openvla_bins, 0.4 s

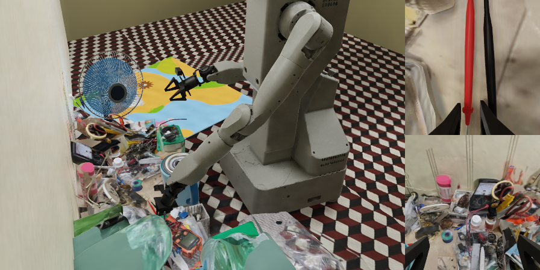R -161 -199 2124, -88 47 -5, -33 -54 77, 89. L -200 371 2031, -39 74 54, 82 1 58, 19. Camera 1471, 0 -83 -56

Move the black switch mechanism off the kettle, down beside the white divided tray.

128 128 128 128 128 128 253 125 100 114 137 133 116 54
